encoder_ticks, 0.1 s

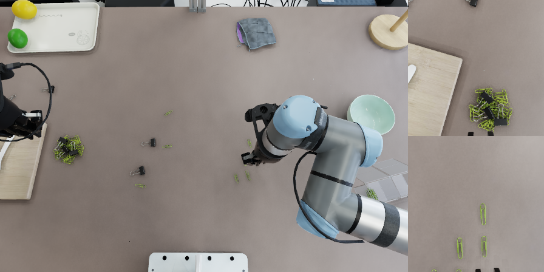R joints 28 -66 102 -85 109 56, 369 -180 49, 0 -1 -100, 24 -97 1, 18. L joints -48 -94 -114 -97 -121 -68, 422 427 143, 0 0 -100, 25 -97 0, 18. Camera 181 -11 785, 34 -1 -94, -1 -100 1
2361,1292,3208,1084,3287,2689,18,1507,977,755,942,667,1271,18

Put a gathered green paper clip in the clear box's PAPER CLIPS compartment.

2365,1309,3149,1126,3289,2686,18,1507,977,755,942,667,1271,18
